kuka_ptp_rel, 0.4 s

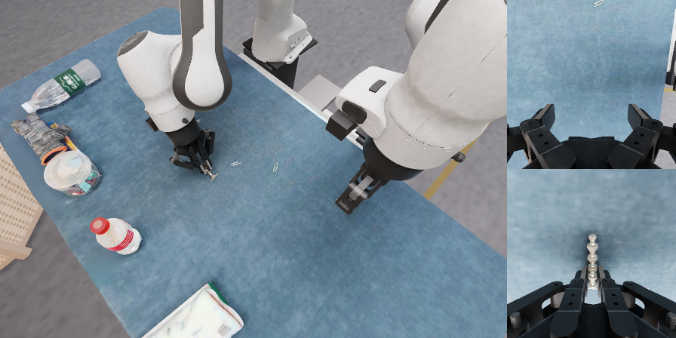R joints 13 22 9 -136 49 157 18, 461 -26 26, -2 37 -93, -100 -7 0, 11. L joints 2 -33 6 -156 3 120 48, 338 295 252, -4 -1 -100, -100 -3 4, 85. Camera 590 308 661, -31 -34 -89, -74 67 0

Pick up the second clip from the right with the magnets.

R: PTP_REL {A1 13.73, A2 -8.02, A3 -13.59, A4 -3.90, A5 -30.49, A6 -4.11, A7 31.19}
R: GRIP(0.1)
L: GRIP(84.6)
